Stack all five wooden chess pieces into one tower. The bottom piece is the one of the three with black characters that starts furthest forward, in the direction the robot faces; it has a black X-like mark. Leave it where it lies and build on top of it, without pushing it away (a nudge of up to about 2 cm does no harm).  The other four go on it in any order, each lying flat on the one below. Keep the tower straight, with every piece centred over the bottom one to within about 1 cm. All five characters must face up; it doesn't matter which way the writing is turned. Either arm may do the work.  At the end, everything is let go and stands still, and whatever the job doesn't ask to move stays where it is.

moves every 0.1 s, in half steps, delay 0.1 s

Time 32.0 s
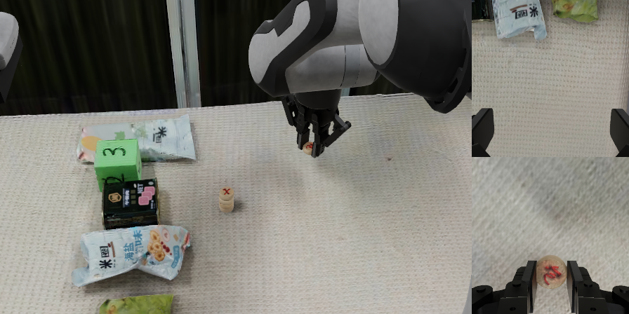C545 R531680434499600500573500431022e547551339 L425622367501600502506502400085e431539247

R443492465
R443494465
R443496467
R441498467
R441500467
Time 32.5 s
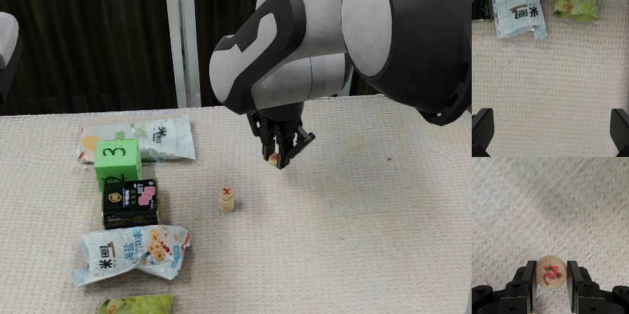C545 R515678426499600500573500431022e543547334 L425622367501600502506502400085e431539247

R443502467
R450504472
R465504481
R475504486
R479504488
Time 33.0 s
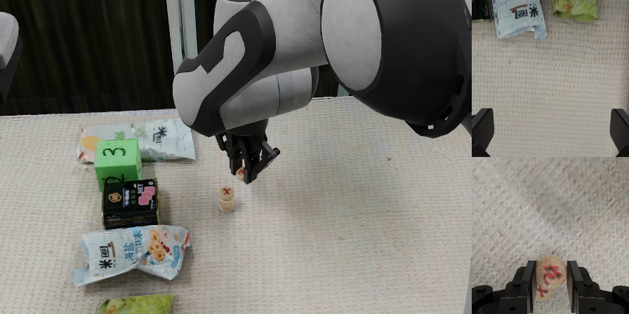C545 R502679419499600500573500431022e539547332 L425622367501600502506502400085e431539247

R477504486
R483504491
R490506495
R492508495
R488510495
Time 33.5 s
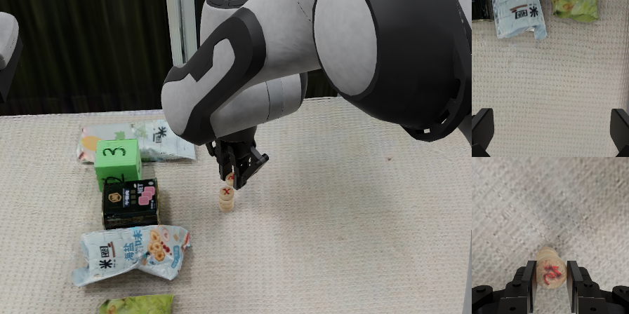C545 R498680416499600500573500431022e537547332 L425622367501600502506502400085e431539247

R486510495
R488508495
R490510495
R494506498
R498504502
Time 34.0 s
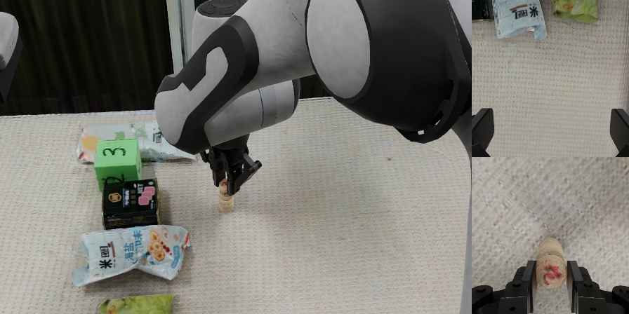C545 R495682415499600500573500431022e536547332 L425622367501600502506502400085e431539247

hold
hold
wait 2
R500508502
R500512504
R500514504
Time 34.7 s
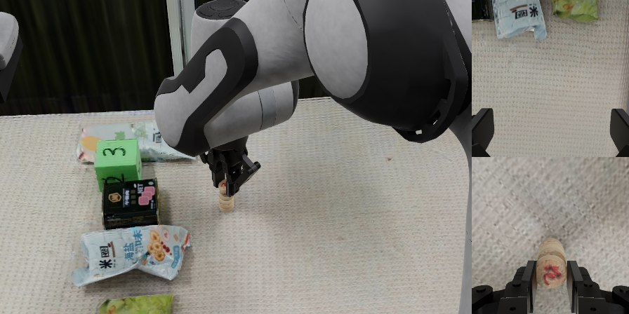C545 R495683415500600500572500431022e536548333 L425622367501600502506502400085e431539247

R500506504
hold
hold
hold
hold
R502498498500500500540
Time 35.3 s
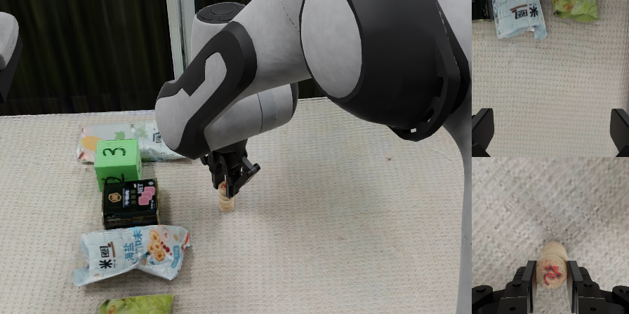C545 R495684416500600500572500431022e536548334 L425622367501600502506502400085e431539247

R502498498500500500540
R500486498500500500540
R500476500500500500540
R500452500500500500540
R500438498498500500537
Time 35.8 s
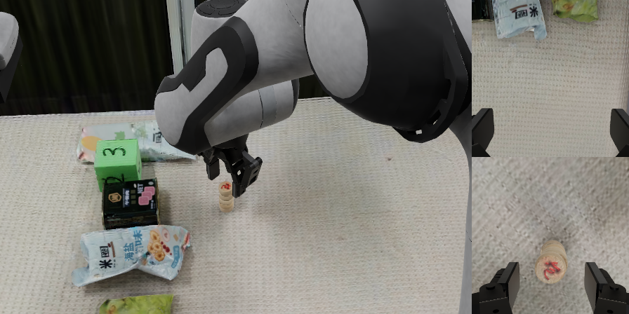C545 R496681416500600501572500431053e537547332 L425622367501600502506502400085e431539247

R498422498498500500528
R498416498498498500519
R498430498500498502511
R498448496
R500478498
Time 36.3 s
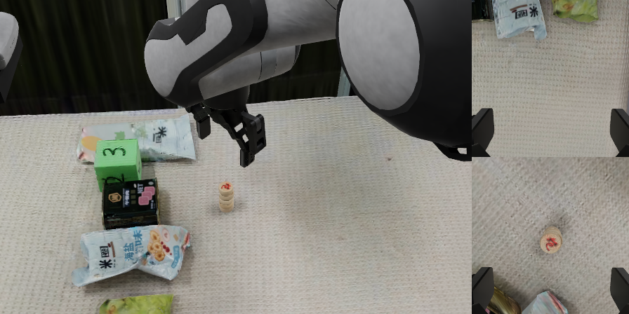C545 R495662416500600501573500431085e539541323 L425622367501600502506502400085e431539247

R498496498
R498504500
hold
hold
hold
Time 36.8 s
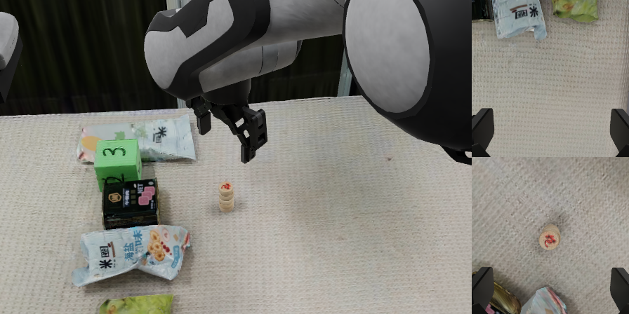C545 R496660415500600500573500432085e540540321 L425622367501600502506502400085e431539247

hold
hold
hold
hold
hold
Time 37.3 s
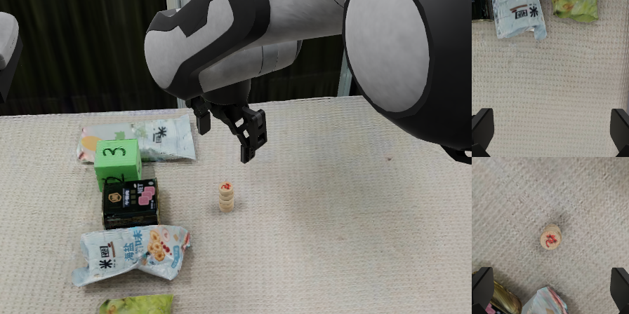C545 R495661415500600500573500432085e540540322 L425622367501600502506502400085e431539247

hold
hold
hold
hold
hold
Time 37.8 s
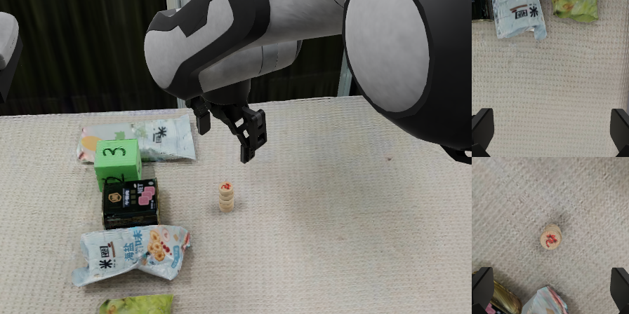C545 R495661415500600500573500432085e540540322 L425622367501600502506502400085e431539247

hold
hold
hold
hold
